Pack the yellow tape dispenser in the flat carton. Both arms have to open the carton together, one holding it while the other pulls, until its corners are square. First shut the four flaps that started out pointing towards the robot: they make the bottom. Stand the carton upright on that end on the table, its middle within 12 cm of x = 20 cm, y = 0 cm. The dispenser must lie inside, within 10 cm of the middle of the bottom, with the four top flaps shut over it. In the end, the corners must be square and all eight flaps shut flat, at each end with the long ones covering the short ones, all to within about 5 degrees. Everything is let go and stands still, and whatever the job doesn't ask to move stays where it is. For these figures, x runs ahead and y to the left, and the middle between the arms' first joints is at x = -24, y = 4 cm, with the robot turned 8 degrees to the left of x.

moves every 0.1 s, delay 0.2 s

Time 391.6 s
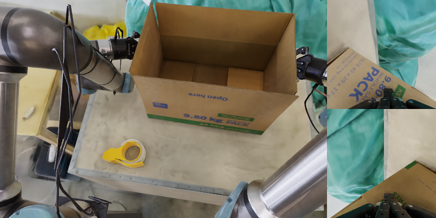C566 R588686376446548569488576437000 L478687398591532528512418557000

R495503491506500500500 L503502490506501499500
R495503493505500500500 L503502491505501499500
R495503493504500500500 L503502492504501499500
R495503493504499500500 L503502492504501499500
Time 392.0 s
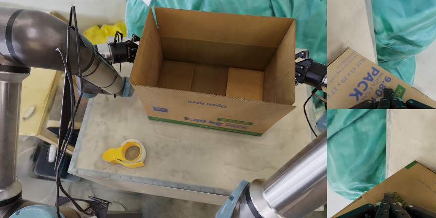C566 R588687374447544572488581442000 L478687396591529530511415551000

R495503494503499500500 L503502493504501499500
R495503494503499500500 L503502493504501499500
R495503494503500501500 L503502493503501499500
R495503495503500501500 L503502493503501499500
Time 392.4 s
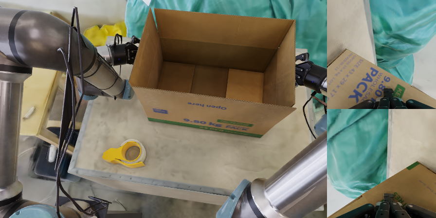C566 R588687373447543573489582444000 L478687395591528530510413549000

R495503495503500501500 L503502493503501499500
R495503495503500501500 L502502493503501499500
R495503495503499500500 L502502494503501499500
R495503495 L502501494503501499500
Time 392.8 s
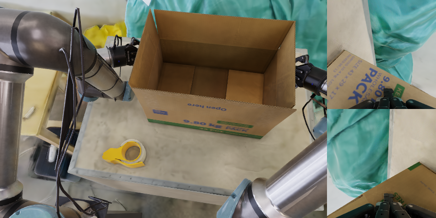C566 R587687372447541575489584447000 L477687394591526531509412546000

R495503495503499500500 L502501494
R495503495 L502501494503501499500
R495503495503500501500 L502502494503501499500
R495503495 L502502494
